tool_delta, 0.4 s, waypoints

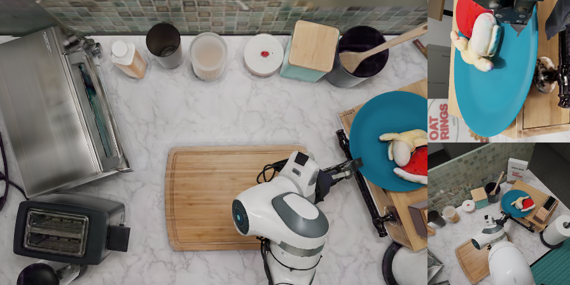R 345 906 -11, 78 55 29, -51 83 -21, 24. Camera 1070, -1 100 5, 100 1 0

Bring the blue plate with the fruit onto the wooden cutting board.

R492496516499497500499
